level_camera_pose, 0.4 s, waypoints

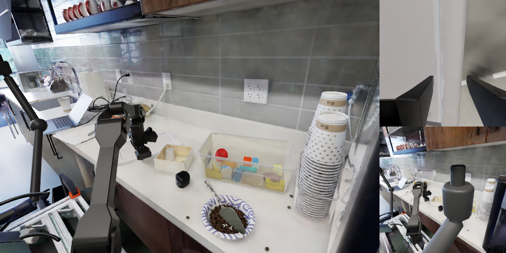R -264 473 788, -11 97 21, 43 24 -87, 42. Camera 493, -2 40 92, 100 6 0
R434618447489597521543524413042

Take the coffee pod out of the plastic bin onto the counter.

R437605445486594530547533418041
